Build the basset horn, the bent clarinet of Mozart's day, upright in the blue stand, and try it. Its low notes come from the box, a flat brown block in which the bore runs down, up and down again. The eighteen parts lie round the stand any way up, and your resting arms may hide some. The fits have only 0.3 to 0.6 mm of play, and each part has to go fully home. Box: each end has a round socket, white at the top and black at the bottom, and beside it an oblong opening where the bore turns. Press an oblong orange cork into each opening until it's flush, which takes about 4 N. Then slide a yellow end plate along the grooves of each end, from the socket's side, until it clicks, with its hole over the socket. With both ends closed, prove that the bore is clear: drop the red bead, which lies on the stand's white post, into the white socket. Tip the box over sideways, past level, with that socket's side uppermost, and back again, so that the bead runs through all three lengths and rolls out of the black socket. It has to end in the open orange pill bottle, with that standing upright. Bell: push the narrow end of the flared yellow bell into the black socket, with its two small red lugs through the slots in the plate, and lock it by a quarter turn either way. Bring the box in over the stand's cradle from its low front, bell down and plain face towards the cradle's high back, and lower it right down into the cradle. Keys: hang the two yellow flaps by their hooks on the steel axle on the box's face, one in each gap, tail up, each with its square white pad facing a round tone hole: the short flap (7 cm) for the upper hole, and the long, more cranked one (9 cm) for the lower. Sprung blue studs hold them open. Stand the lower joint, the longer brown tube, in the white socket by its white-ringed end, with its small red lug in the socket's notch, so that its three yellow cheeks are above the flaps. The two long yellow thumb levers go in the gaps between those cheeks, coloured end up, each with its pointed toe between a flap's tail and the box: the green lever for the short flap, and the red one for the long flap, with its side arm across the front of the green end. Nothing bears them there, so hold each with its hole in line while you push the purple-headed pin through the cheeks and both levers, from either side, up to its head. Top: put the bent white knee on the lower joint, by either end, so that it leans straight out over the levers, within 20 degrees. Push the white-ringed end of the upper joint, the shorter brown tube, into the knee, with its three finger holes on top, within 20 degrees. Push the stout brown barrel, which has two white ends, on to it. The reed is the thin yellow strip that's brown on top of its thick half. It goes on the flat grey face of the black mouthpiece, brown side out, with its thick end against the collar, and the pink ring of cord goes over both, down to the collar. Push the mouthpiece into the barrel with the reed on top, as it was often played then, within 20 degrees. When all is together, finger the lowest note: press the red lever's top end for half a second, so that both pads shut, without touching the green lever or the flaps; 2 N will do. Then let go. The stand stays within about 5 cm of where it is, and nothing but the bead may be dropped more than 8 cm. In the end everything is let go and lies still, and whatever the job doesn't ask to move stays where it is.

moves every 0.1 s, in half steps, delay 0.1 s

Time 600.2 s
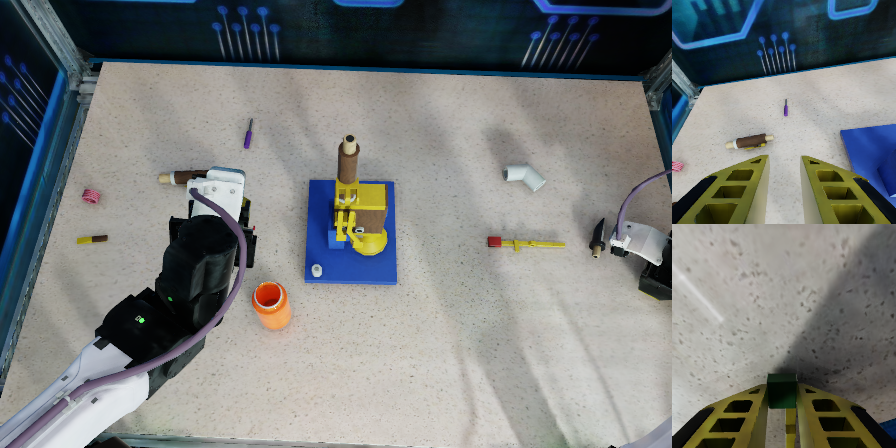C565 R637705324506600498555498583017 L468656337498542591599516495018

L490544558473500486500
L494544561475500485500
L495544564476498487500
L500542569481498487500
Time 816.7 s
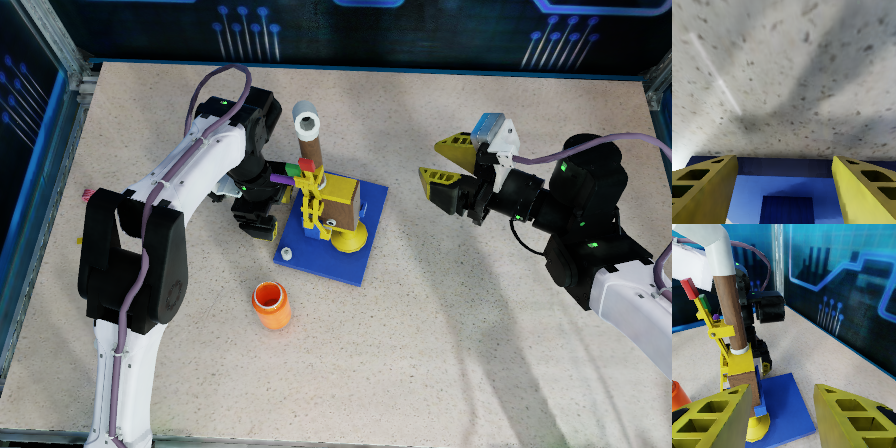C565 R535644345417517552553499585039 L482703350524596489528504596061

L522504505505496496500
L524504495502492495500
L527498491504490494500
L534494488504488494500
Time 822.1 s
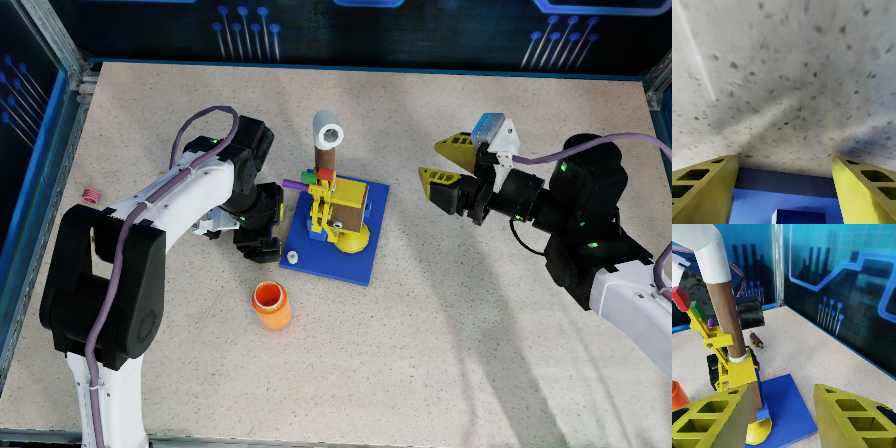C565 R535644345417517552553499585039 L482705343528596498500502600061

L577482472499506479500
L581482470499506479500
L578482473498506477500
L577484476498508477500
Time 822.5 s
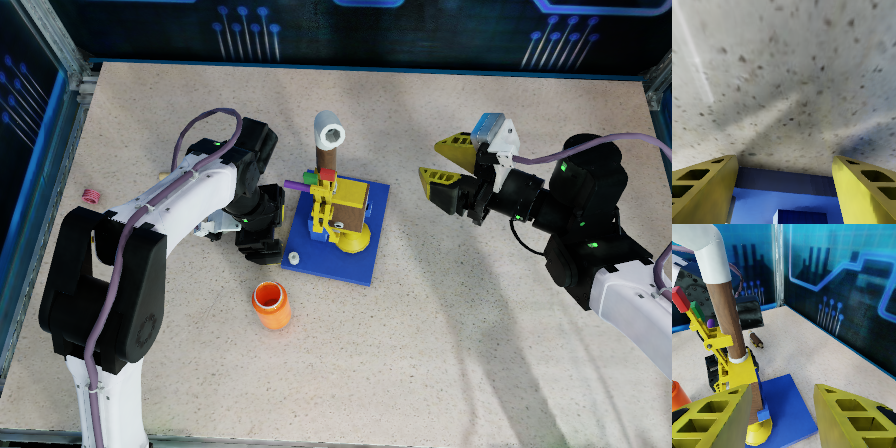C565 R535644345417517552553499585039 L482705342527596499499501600061

L575484477499508476500
L574482478499508476500
L574482478499508476500
L574484478498508477500
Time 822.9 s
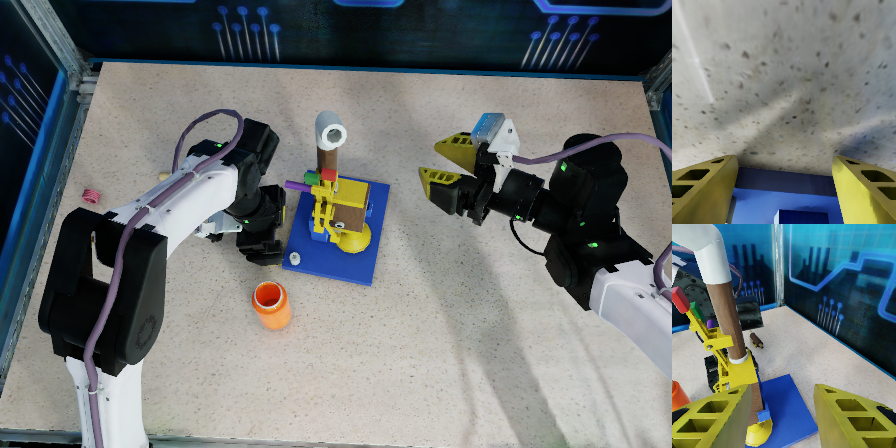C565 R535644345417517552553499585039 L482705342527596499499501600061

L574484478498508477500
L574482478497508475500
L574482478498508477500
L574482478498508477500
L574484478498508477500
L574482478498508477500
L574482478498508477500
L574482478498508477500
L574484478498508477500
L500500500500500500500
hold
L504500498
L505500497
L479480501502500499490
L454460506503500501490
L435454527507498510494
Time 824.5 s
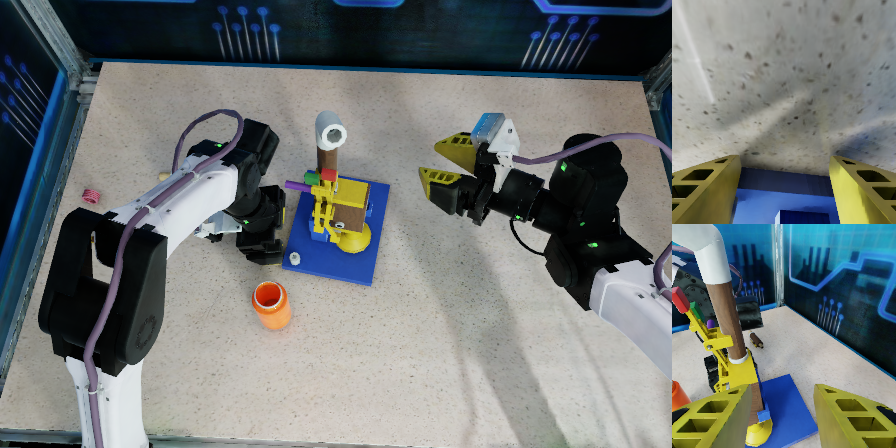C565 R535644345417517552553499585039 L482705341526597498499502600054

L422446551516498519500
L430440567522500523500
L429440579526500527500
L421448576525500533500
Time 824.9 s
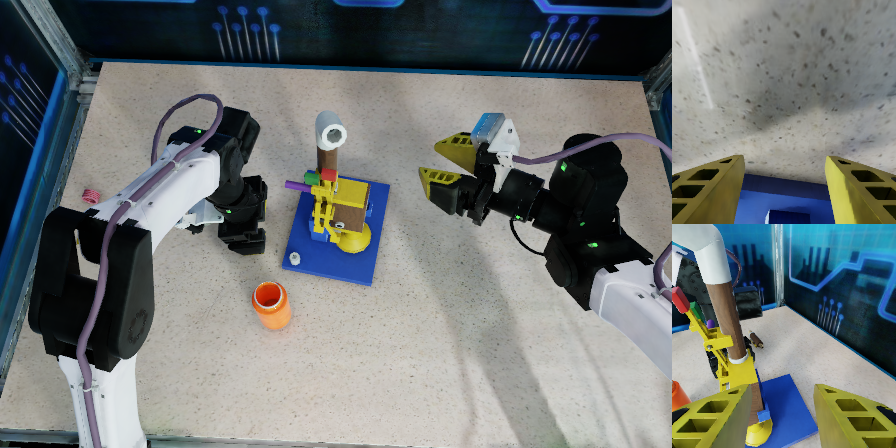C565 R535644345417517552553499585039 L474701345521598500496501600052

L421460567520500533500
L414468566518498538500
L410472566517496541500
L417476558514498538500
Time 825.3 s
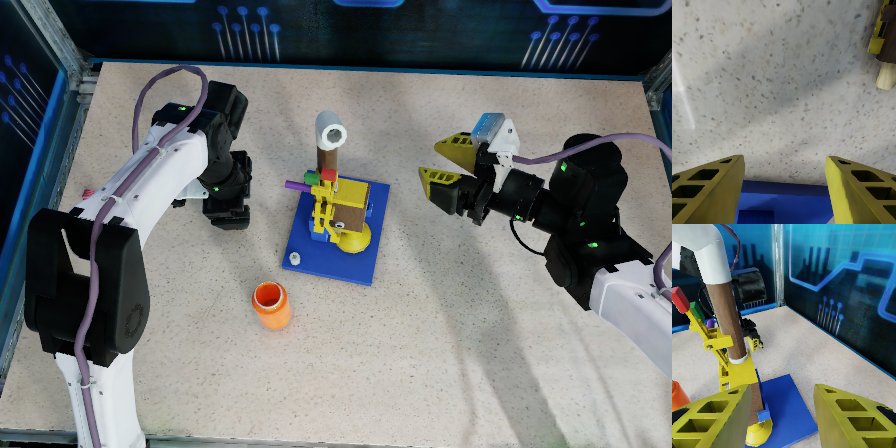C565 R535644345417517552553499585039 L466695354508599509495491599052

L409468559515496540500
L408466558515496540500
L411466556514496538500
L417474549513496536500
